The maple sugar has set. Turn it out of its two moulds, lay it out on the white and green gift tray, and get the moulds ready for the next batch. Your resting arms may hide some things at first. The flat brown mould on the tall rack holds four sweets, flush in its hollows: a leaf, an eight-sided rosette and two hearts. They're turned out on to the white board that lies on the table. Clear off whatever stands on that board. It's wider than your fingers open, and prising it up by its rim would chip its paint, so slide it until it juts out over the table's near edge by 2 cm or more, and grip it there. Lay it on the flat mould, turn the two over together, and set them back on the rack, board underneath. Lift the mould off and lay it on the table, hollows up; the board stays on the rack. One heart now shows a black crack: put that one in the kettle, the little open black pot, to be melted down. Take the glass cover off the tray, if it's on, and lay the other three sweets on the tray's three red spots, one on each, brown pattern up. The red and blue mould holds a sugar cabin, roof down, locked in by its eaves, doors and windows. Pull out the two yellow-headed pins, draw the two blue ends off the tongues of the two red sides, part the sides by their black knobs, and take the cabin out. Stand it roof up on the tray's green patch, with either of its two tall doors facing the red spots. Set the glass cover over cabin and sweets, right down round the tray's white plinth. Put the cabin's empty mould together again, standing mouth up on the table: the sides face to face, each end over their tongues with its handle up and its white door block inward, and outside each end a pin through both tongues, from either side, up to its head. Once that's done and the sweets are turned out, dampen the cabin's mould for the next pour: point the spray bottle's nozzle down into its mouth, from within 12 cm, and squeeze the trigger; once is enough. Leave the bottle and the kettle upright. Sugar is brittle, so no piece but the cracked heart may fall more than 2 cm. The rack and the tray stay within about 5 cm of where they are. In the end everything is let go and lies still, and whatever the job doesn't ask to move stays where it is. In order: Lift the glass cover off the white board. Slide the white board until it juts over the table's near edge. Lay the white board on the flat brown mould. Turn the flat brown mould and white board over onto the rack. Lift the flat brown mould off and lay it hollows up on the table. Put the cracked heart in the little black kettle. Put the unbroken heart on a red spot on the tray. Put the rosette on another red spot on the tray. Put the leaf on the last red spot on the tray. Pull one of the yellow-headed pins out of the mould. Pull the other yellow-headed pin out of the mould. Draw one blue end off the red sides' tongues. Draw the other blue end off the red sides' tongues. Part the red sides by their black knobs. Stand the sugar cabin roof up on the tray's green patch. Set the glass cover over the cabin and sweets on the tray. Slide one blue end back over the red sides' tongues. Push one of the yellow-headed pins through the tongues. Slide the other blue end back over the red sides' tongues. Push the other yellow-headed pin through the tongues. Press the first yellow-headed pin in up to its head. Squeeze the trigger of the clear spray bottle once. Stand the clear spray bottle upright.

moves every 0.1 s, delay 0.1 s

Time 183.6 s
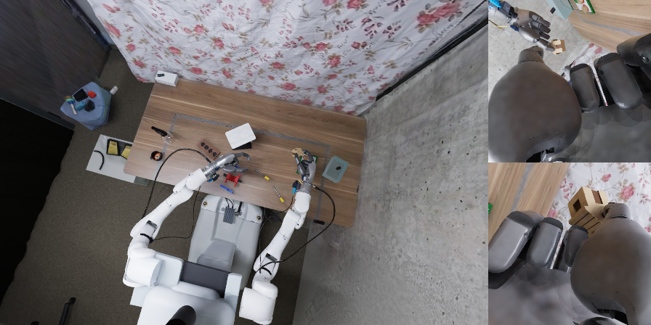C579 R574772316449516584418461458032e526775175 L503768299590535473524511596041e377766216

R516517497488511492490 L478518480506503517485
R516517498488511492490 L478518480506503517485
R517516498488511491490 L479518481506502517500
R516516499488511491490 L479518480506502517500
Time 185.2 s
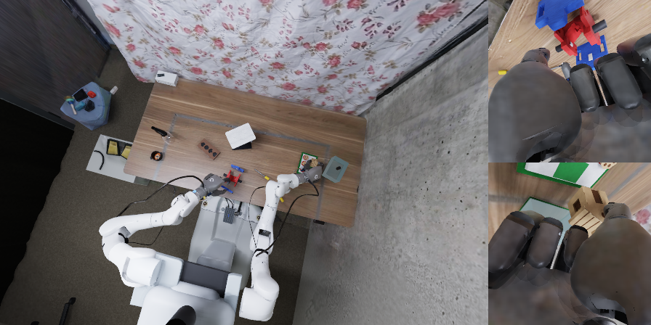C579 R602803311520575563405499531032e521767204 L475793272531594488530502595025e354747219

R503512499498502499490 L497512498500501502500
R503509499 L497510497
R502507500 L497508498
R503507500499501499490 L497508499500500502500
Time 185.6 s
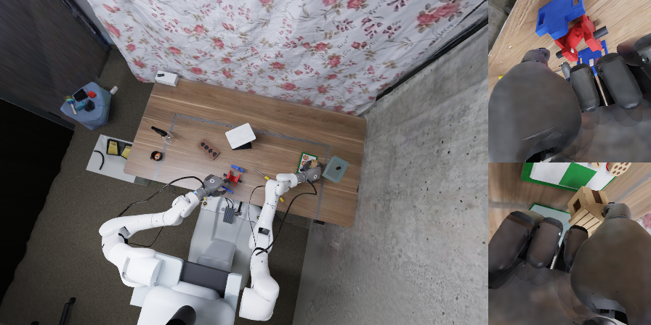C579 R603807310522576561406501533032e520766205 L475796272529595488531502595025e354747218

R504507499 L497509498
R502507500499501499490 L498508498
R502504499 L499504500
L499503499
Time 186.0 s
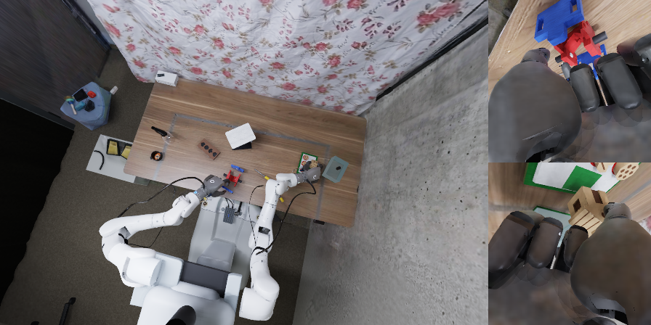C579 R604810310524577560406502534032e520765206 L474799272528595488531503595025e354747218

hold
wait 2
R501505501500500501490
R500512502501500502490
R500516501
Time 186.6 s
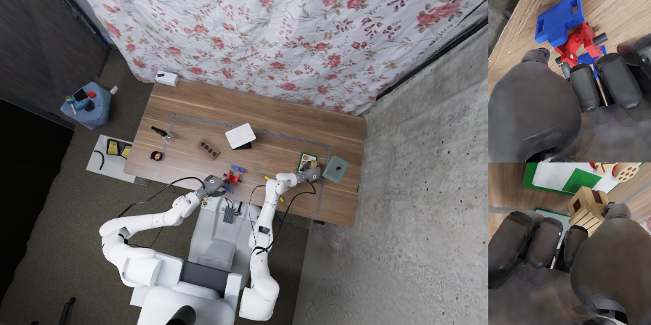C579 R604811311523577560406502534032e520765207 L474799271528595488531503595025e354747217

R500517499
R500510499499500501520
R500504499499500500520
R500499500500500500517
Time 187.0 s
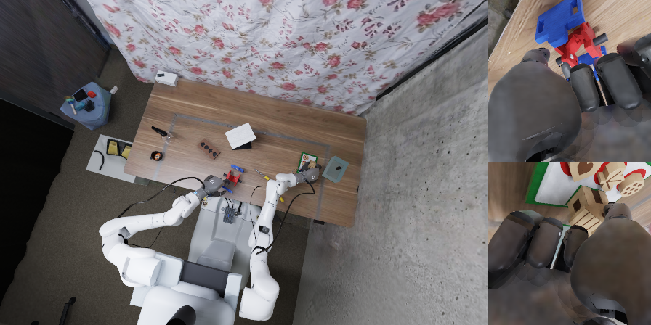C579 R604816311522577560406500534038e520765207 L474799271528595488531503595025e354747217

hold
hold
R500502499
R500502499
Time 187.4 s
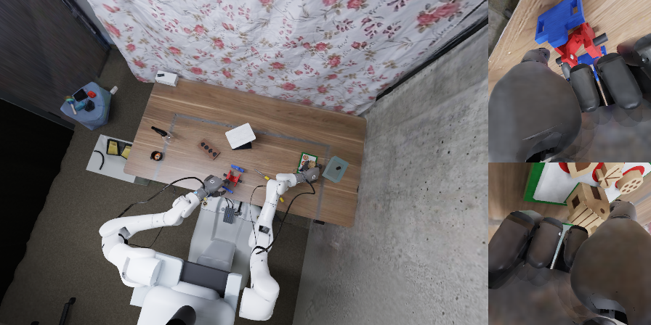C579 R604816311522577560406500534046e520765207 L474799271528595488531503595025e354747217

R500492499
R500481499
R501470501
R500466502
R500478502
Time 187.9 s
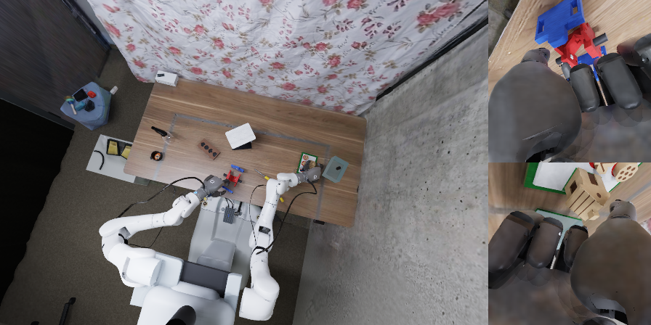C579 R604809310522577560406500534046e520765207 L474799271528595488531503595025e354747217

R500490503
R499498501
hold
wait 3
R514493498500495499487
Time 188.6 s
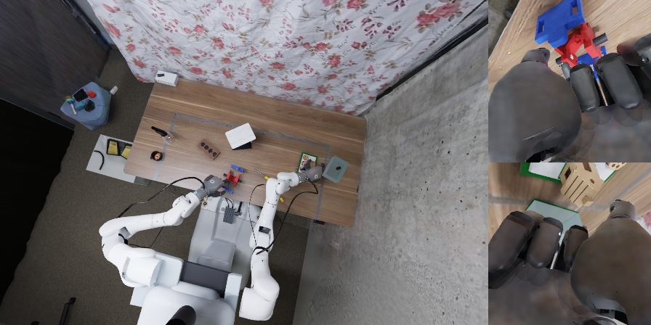C579 R604805311522577560406500534046e522765206 L474799271528595488531503595025e354747217

R527487495500490499487
R527487492500492498495
R524487494500491498500
R525487496500488498500
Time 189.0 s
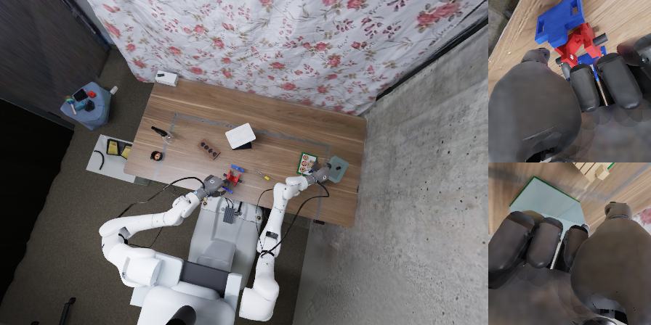C579 R612801309515577562403500524035e531767200 L474799271528595488531503595025e354747217

R536483491500488497500e533501474
R536483491500488498500e532498476
R537483490501488498500
R537484490501489498500
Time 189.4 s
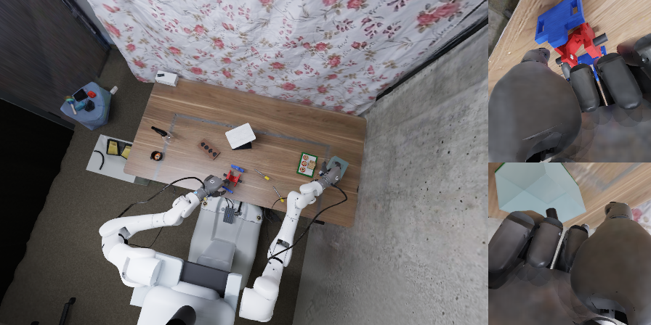C579 R623795308505576564400502505035e543767191 L474799271528595488531503595025e354747217

R524491492500494499500
R521495493499495499500
R518497496500492500500
R523495492500494499500
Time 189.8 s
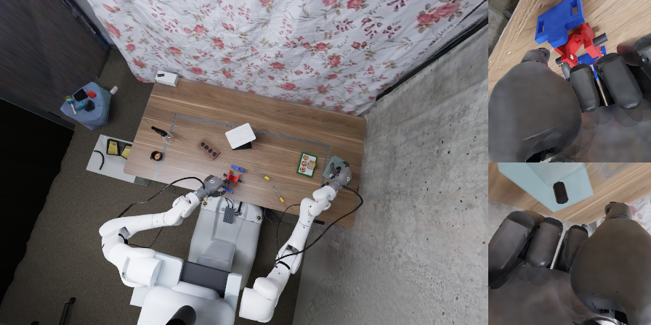C579 R632792306498576565400503493035e552764185 L474799271528595488531503595025e354747217

R519497493500496499500
R510504497
R506508497500499500500
R504509498
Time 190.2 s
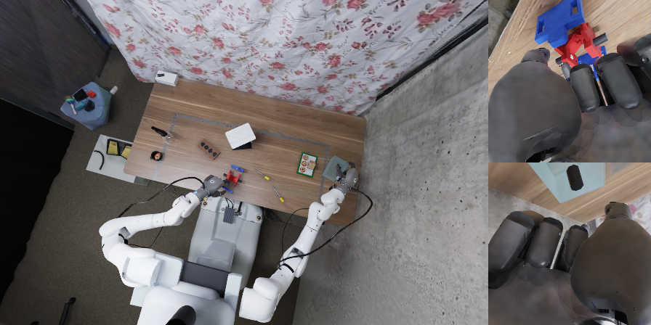C579 R638791304495576565401505487035e557762183 L474799271528595488531503595025e354747217

R504508498500499500500
R504507498
R505506498
R504506499500499500500
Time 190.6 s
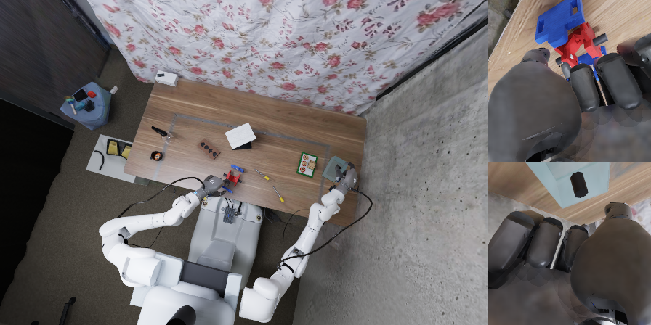C579 R639795304494576564401504486035e557762182 L474799271528595488531503595025e354747217

R503503499
R503499499
R502498500
hold
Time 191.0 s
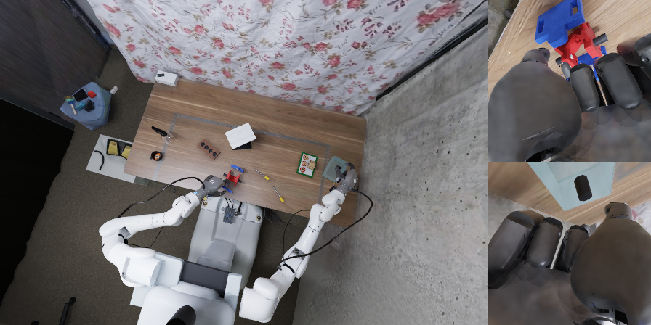C579 R639796304494577564401504485035e557762182 L474799271528595488531503595025e354747217

hold
R500512499
R500525499
R498532498500501501500
R497530498
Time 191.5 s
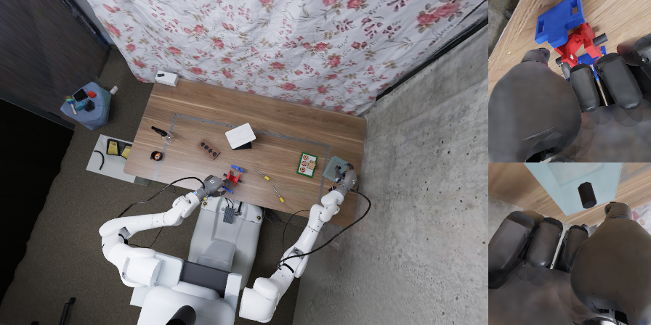C579 R640801303494576565401505485035e557762183 L474799271528595488531503595025e354747217

R497517500500500501489
R498507500499500501489
hold
hold
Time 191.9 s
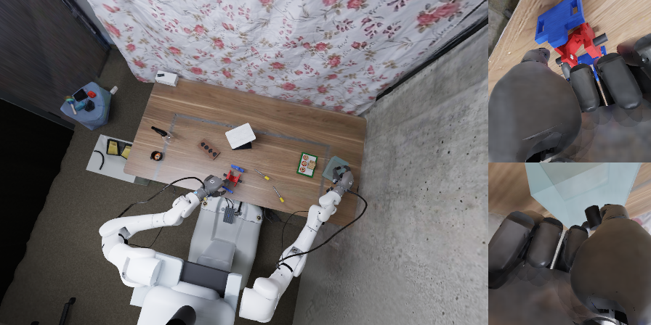C579 R640807303494576564401504486023e555763183 L474799271528595488531503595025e354747217

hold
hold
R499500501500500500477
R500500501500500500477
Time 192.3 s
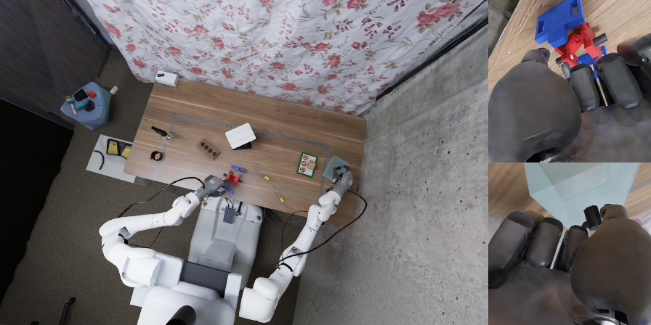C579 R639807303494576564401504486019e555763183 L474799271528595488531503595025e354747217

R500500500500500500488
R500500500500500500488
R500500500500500500488
R500489500
R500478500
R501467501
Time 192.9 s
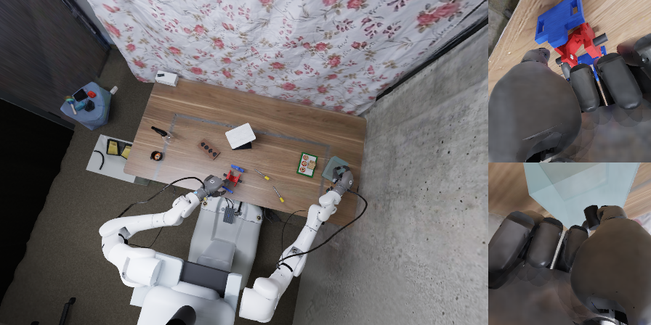C579 R639805303493577564401503486016e556762183 L474799271528595488531503595025e354747217

R503463500
R503462500
R503462500
R503476500
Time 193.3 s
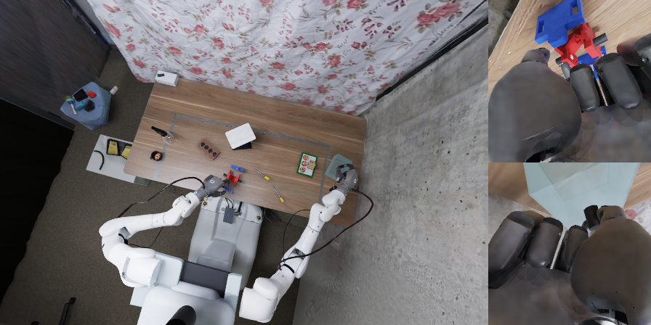C579 R639793303493577564401503486016e557762182 L474799271528595488531503595025e354747217

R503488500e498501502
R502497499e496502502
R501497501
R502496501
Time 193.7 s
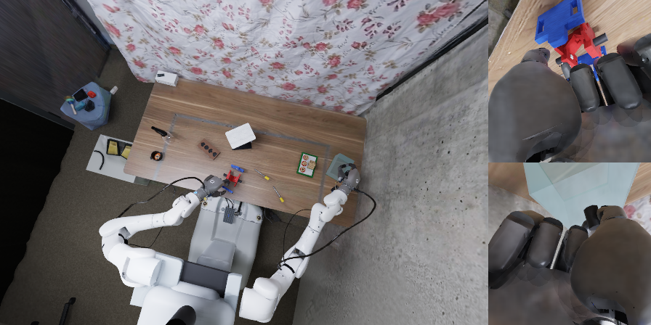C579 R639789303493577564401503486016e558761182 L474799271528595488531503595025e354747217

R502497500
R502498500
hold
hold
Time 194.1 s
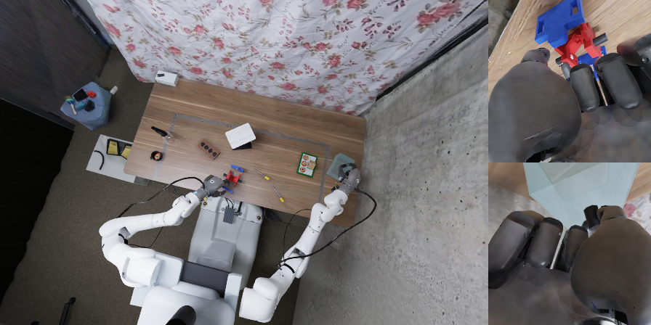C579 R639788303494576564401504486016e557761182 L474799271528595488531503595025e354747217

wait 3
R487496503500497500490
R473492506500495500490
R465490507500493500490
R462492508499492501490
R466493507499493501490
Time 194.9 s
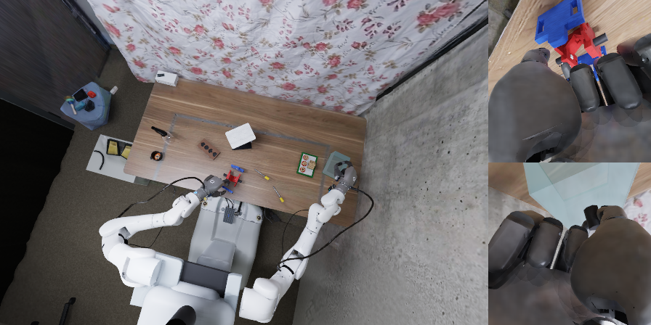C579 R630785305489576564402504479016e557763180 L474799271528595488531503595025e354747217

R466492507500493500490
R465492507499493500490
R467494507499494500490
R468498507500494500490
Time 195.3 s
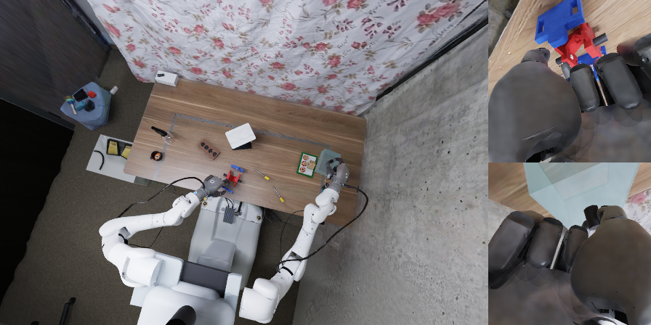C579 R617781308483576562405503470016e556764178 L474799271528595488531503595025e354747217

R469503506499495501490
R471507505499496501490e489507500
R481504503e491505501
R486508502
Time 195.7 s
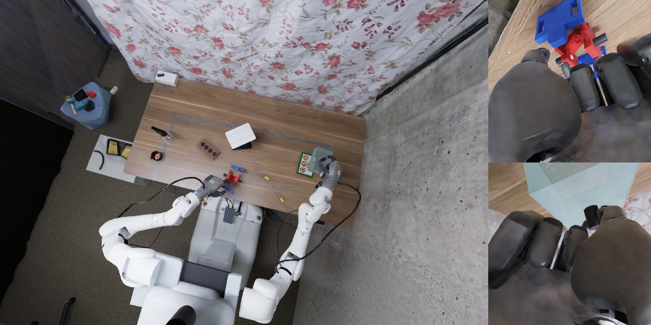C579 R607781311479577561406503465016e553765178 L474799271528595488531503595025e354747217

R488510502499499500490
R487512502
R489510501
R492508501
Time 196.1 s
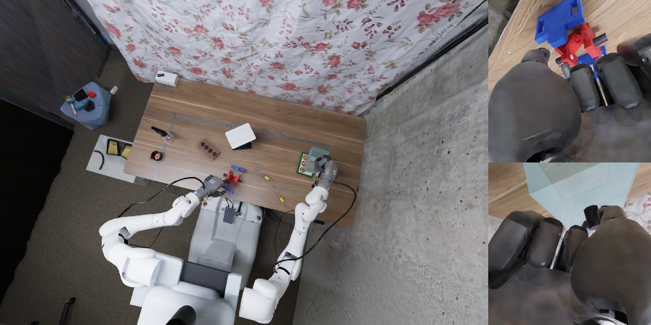C579 R603783311479577561407503464016e551766178 L474799271528595488531503595025e354747217

R492507501500499501490
R492507501
R492508500
R493507500
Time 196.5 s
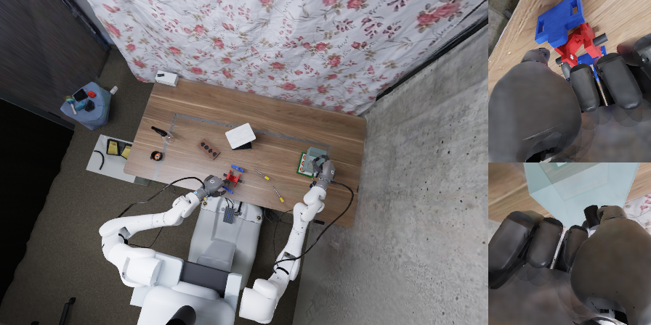C579 R601785312478576561407503463016e550767177 L474799271528595488531503595025e354747217

R495506500
R497503500
R498503500
R498503500
R498502500
R498502500
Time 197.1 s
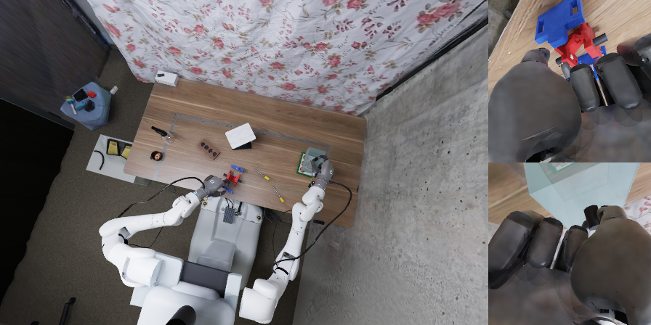C579 R600786312478576561407502463016e549767177 L474799271528595488531503595025e354747217

R498501499
R499501499
hold
hold
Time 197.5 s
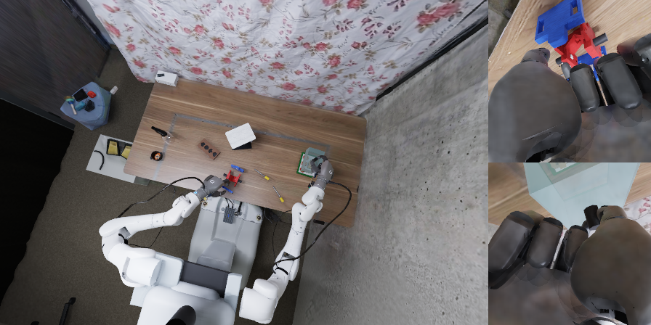C579 R599787312478577560407502463016e549768177 L474799271528595488531503595025e354747217

hold
R500510500
R500521500
R500529499
R500527499
R499522500
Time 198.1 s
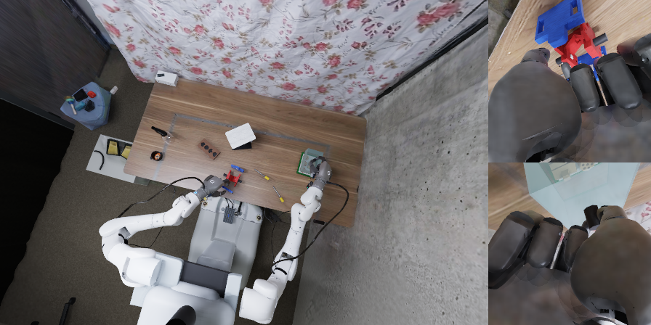C579 R599794312478576560407502463016e548768176 L474799271528595488531503595025e354747217

R499512500
R499510500
R500510500
R499511500
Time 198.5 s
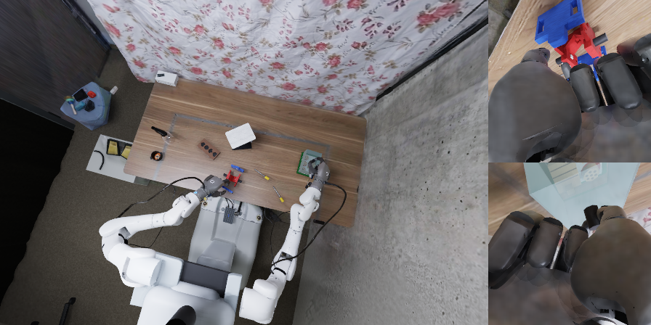C579 R599799312478577560407502463016e546769176 L474799271528595488531503595025e354747217

R499510500
R499507500
R500507500
R500507500
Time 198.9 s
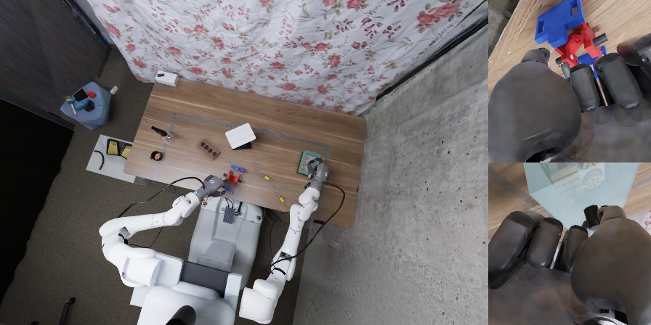C579 R599803312478577560407502463016e546769176 L474799271528595488531503595025e354747217

R499508500
R499505500
R499502500
hold
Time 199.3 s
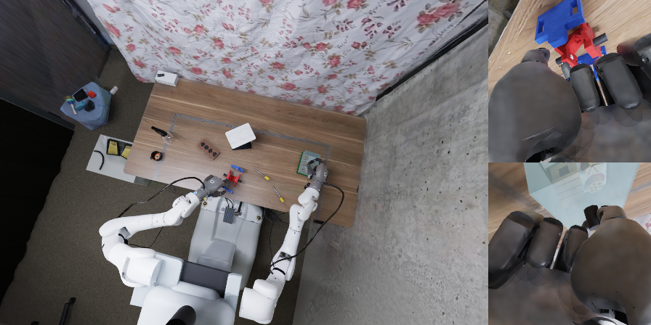C579 R599805312478577560407502463016e545769176 L474799271528595488531503595025e354747217

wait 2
R499501500500499500522
R500501500500499500522
R500500500500500500514
hold
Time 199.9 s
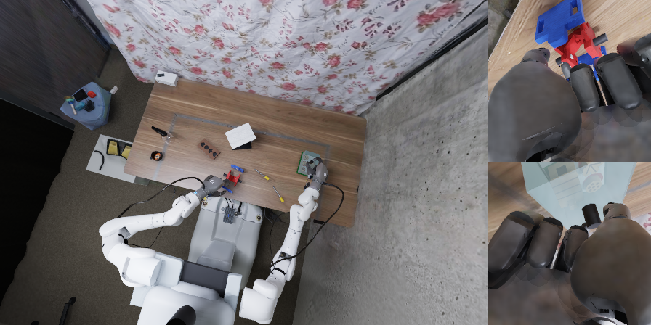C579 R599805312477576560407502462031e546769176 L474799271528595488531503595025e354747217

hold
hold
hold
R500486500 L500512500
R500471500 L500523500
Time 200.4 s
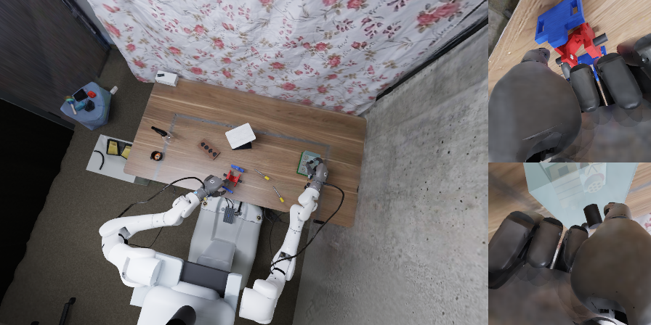C579 R599804312477577560407502463032e546769176 L474800272528595489531503595025e354748217

R501472501 L499522498
R498475500500499498495 L500520497
R493477497499498499495 L501521499
R480485494499496498500 L500516497500500500491
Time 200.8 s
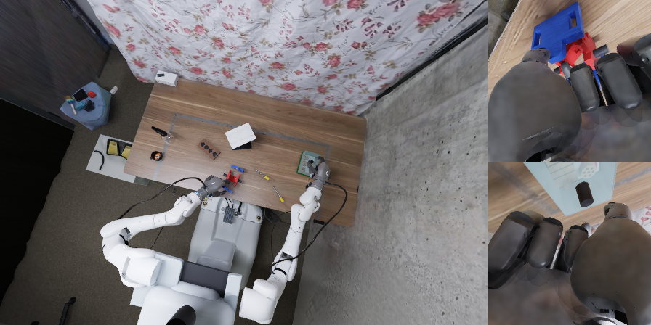C579 R598795311477577559408502462031e547769175 L473808272528595489531502595025e354749216

R470498490498494497500 L500506498500500500491
R472506491497495498500 L502500499
R473507490497495497500 L502500499500500500485
R470507489497494497500 L501500499500500500485
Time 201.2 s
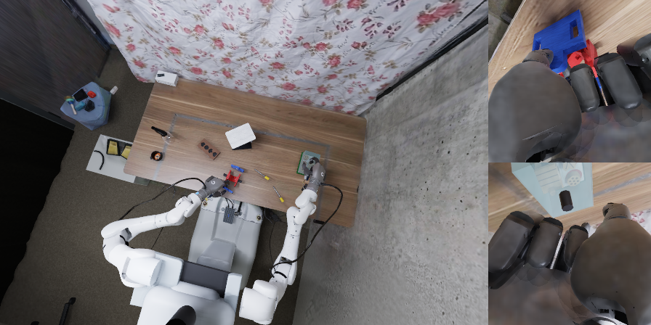C579 R589792308477579556410505456030e547769171 L473811272527596489531502595013e355750215

R464511487496492497500 L501500500499500500494
R475508491497495498500 L501500500499500500494
R475507492497495498500e493503491 L500499500500500500494
R470507490497494497500e492503489
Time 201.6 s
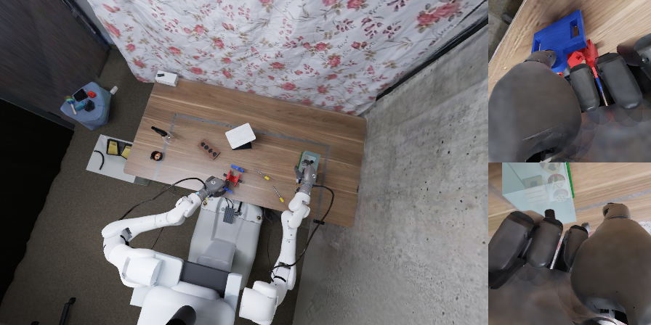C579 R578795305476583551414506449030e546770165 L474811271527595488531503595009e355750215

R462509488496493497500
R474507492497495498500
R475507492498495498500
R471508489497494497500
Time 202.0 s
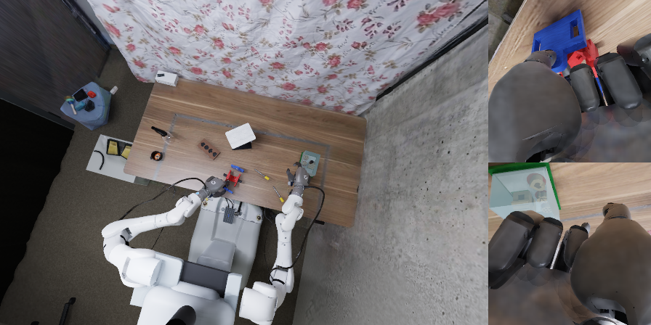C579 R567798301475585546419507442030e544770161 L474811271527595488531503595009e355750215

R463510487496492497500
R474507491497495498500
R475507491497495498500
R470507490497494498500
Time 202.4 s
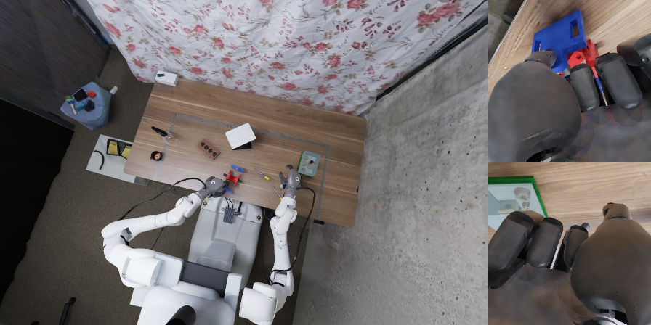C579 R556800297475588540424508436030e544770157 L473810271527595488531503595009e355750215

R463509488497493497500
R474507491497495498500
R476509491497495499500 L503500503500498500494
R479509492498495498500e493502494 L505500505500496500494
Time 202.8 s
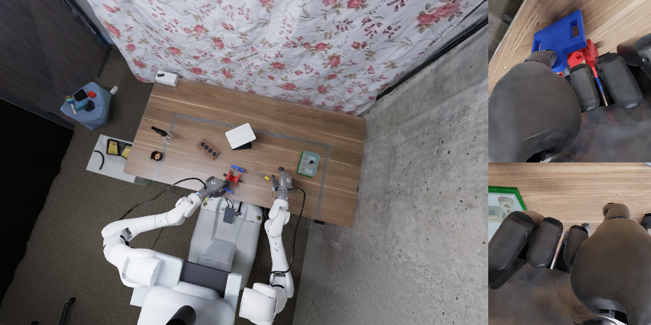C579 R545803294475590535429508430030e543770155 L473810272527596489530503595009e355750215

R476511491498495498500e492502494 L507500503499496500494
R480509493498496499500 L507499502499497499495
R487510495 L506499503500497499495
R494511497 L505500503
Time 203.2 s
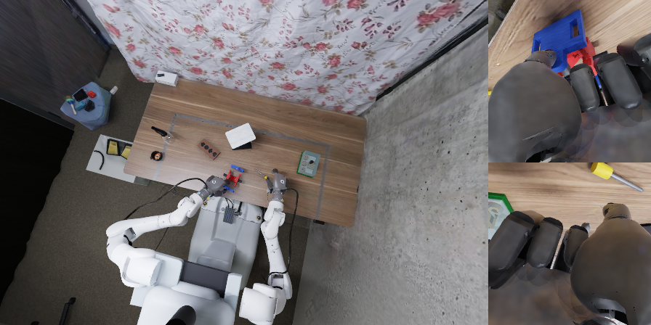C579 R538806291476591532433508426030e542771153 L475810273528596490525503597009e358753215

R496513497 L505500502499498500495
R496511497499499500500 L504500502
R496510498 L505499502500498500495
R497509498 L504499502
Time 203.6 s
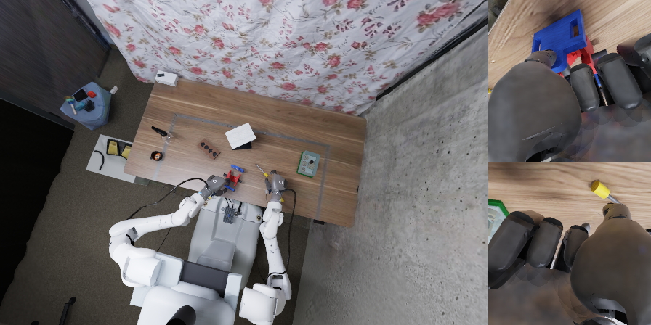C579 R536810290476592532434508425030e541771152 L476810275528596491522503598009e360755215

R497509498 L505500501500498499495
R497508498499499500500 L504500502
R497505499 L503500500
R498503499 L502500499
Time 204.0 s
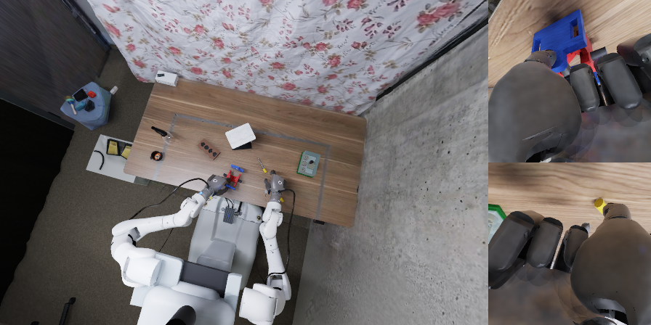C579 R536812290476592531434508425030e540771152 L477810275528596492520502598009e362757215

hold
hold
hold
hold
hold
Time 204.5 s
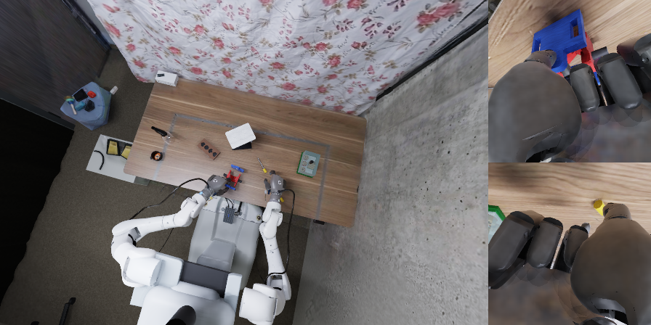C579 R536813290476592531434508425029e540771152 L477810275529595492520502598009e362757215

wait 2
L501501501499499500495
L502502503499498501495
L502501503
L502500502
L501500504
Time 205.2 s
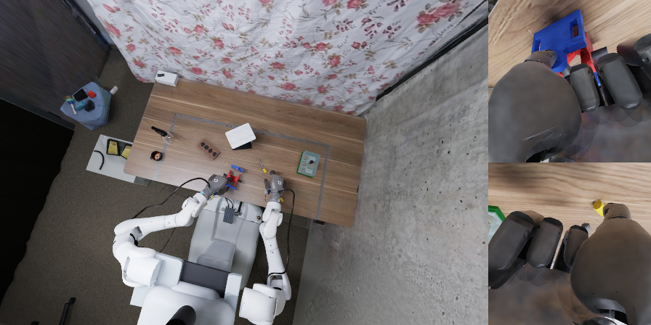C579 R535813290476592531435508425029e540771152 L478811276528596492518503598009e364758216

L502500505
L503500508
L504500509
L504500510
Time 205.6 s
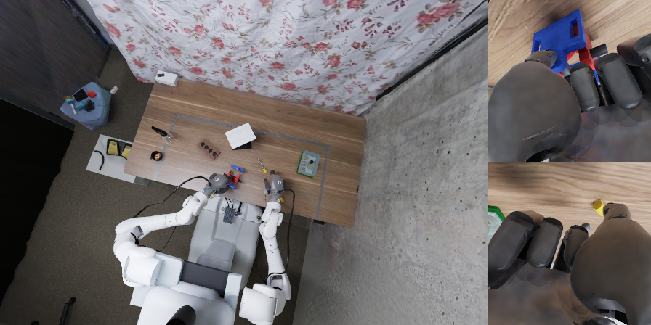C579 R535813290476592531435508425029e540771152 L479811278528596492518503598009e365758217

L504500510
L503500509
L502500507
L502500506
